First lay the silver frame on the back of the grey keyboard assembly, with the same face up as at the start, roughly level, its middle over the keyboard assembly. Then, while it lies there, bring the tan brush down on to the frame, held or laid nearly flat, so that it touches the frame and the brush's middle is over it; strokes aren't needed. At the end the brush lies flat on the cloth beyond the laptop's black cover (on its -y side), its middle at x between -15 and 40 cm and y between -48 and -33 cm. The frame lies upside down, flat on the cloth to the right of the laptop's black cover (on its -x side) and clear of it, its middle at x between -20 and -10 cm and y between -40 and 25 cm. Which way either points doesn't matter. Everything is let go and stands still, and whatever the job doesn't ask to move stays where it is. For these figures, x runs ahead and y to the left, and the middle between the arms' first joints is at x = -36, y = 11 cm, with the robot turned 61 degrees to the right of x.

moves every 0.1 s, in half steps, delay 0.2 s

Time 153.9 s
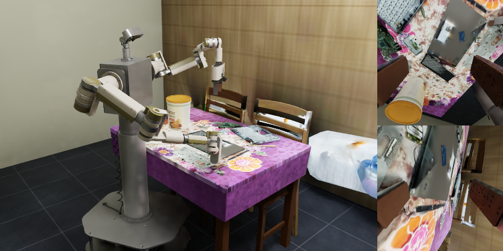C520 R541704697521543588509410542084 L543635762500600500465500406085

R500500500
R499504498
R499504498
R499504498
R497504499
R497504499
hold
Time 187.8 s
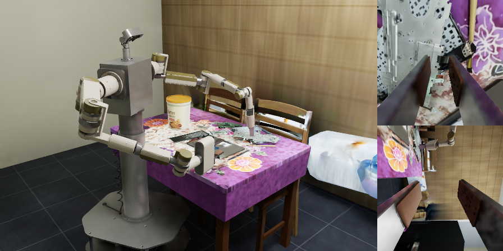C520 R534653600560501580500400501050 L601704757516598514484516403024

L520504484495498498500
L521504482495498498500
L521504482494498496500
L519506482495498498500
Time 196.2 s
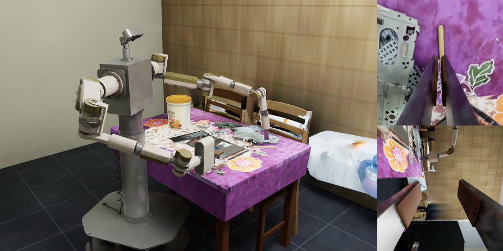C520 R534653600560501580500400501050 L620704739517599499490501401003

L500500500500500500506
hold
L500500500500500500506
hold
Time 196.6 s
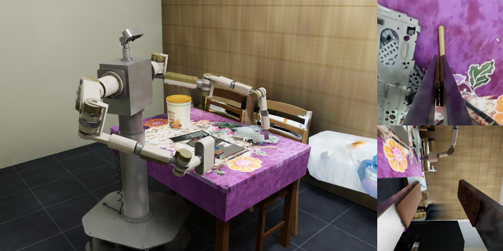C520 R534653600560501580500400501050 L620704739517599499490501401000

L500500500500500500526
L500500500500500500526
L500500500500500500509
hold
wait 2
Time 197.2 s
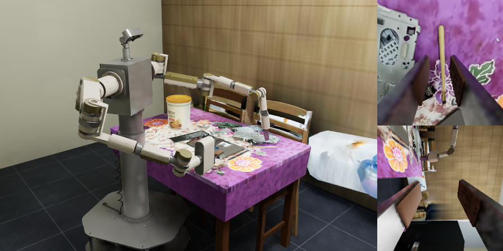C520 R534653600560501580500400501050 L620704739517599499490501401026

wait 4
L487528498500498506500
L460578495501492515500
L452586492501490515500
L475544494501496508500
L495510498
hold
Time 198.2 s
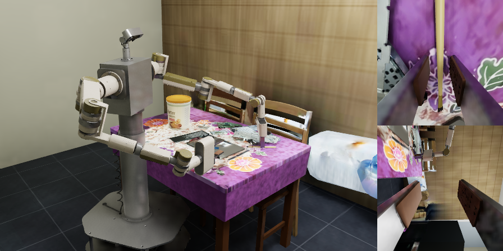C520 R534653600560501580500400501050 L613717738508600500494501400026

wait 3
L500502500
L501502502
L499502503
hold
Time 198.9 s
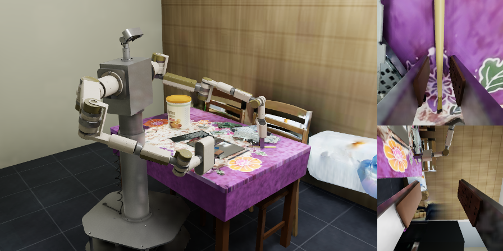C520 R534653600560501580500400501050 L613717738508600500494501400026

hold
hold
hold
L500502500
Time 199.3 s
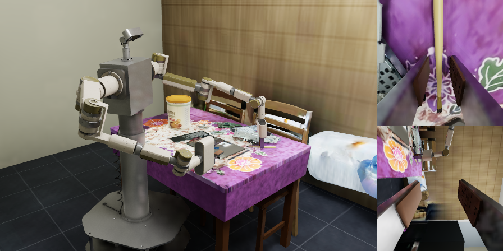C520 R534653600560501580500400501050 L613717738508600500494501400026

L502504499
hold
hold
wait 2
L500502500
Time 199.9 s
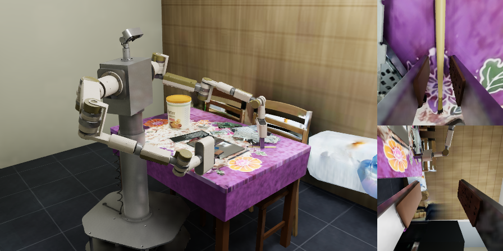C520 R534653600560501580500400501050 L613718738508600501494501400026

L500504500
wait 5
L500502500
hold
hold
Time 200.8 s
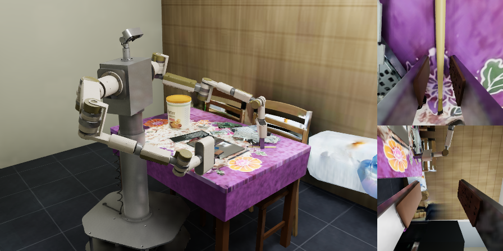C520 R534653600560501580500400501050 L613718738508600501494501400026

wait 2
L500500500500500500495
L500500500500500500495
L498500501500500500492
L499500503500500500495
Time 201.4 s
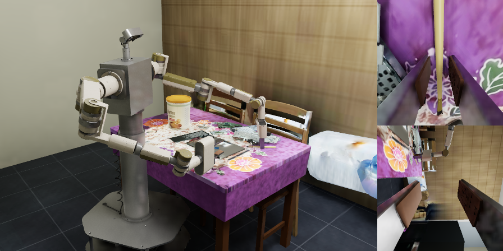C520 R534653600560501580500400501050 L613718738508600500494501400023

L501500502500500500492
L500500500500500500495
L499500498500500500494
L500502500500500500495
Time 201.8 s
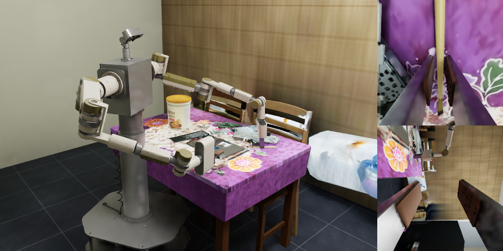C520 R534653600560501580500400501050 L613718738508600501494501400013

L500500500500500500495
L499500498500500500495
L499500498500500500495
L499500498498500501495
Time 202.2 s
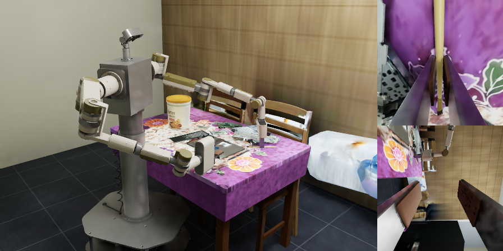C520 R534653600560501580500400501050 L613718739508600501494502400008

L499500498497500499495
L499500498500500500506
hold
hold
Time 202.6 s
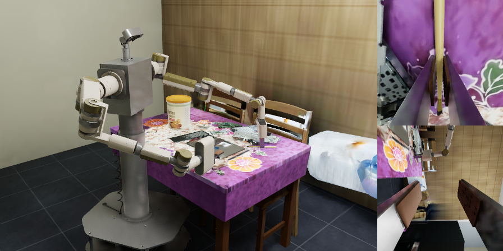C520 R534653600560501580500400501050 L613718738508600500494501400008

hold
hold
L498488501
L497476499
L499480498
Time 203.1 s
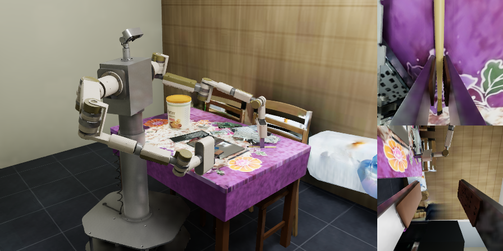C520 R534653600560501580500400501050 L613718738508600500494501400008

L500478500
L498474501
L499474503
L499476503
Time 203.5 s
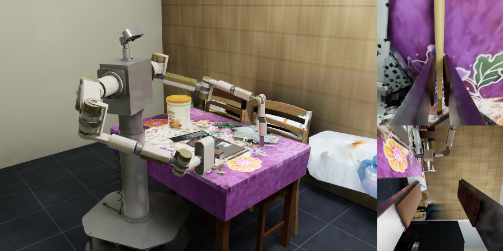C520 R534653600560501580500400501050 L612713737508600500494500400008

L498474501
L496472501
L499482503
L501494502
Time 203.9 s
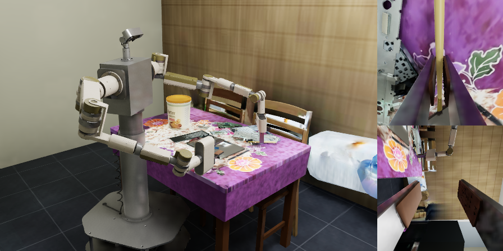C520 R534653600560501580500400501050 L611708737508600500494500400008

hold
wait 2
L503500508499504498500
L508502527499514496500
L511502555495528493500
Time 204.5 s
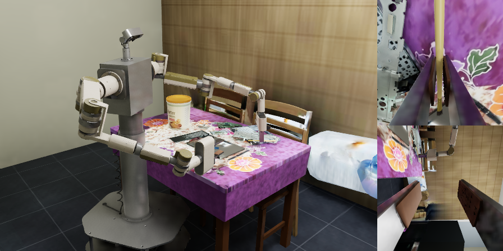C520 R534653600560501580500400501050 L611707738508600500493500400008

L507502574495538491500
L498500588496542489500
L487496594495542487500
L477492591496542489500
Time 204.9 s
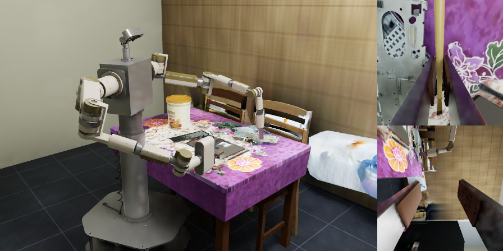C520 R534653600560501580500400501050 L613706751514599493465498406008

L472490580496538489500
L473490561497528491500
L481494541501514496500
L493498517
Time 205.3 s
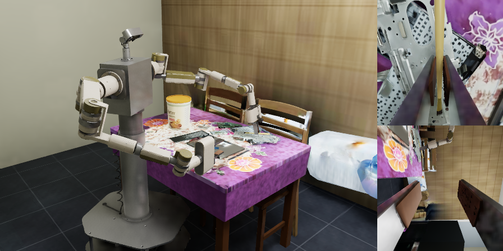C520 R534653600560501580500400501050 L608704768520597485440500420008

hold
hold
hold
hold
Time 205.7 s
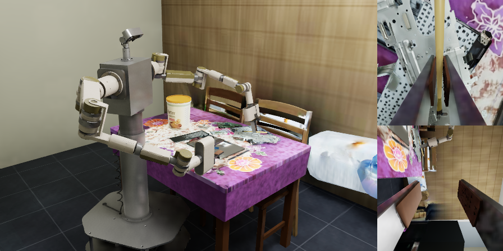C520 R534653600560501580500400501050 L607704769520597485438500421008

L501504497
L503510497
L503512497
L504510499
L503508497
L501506497
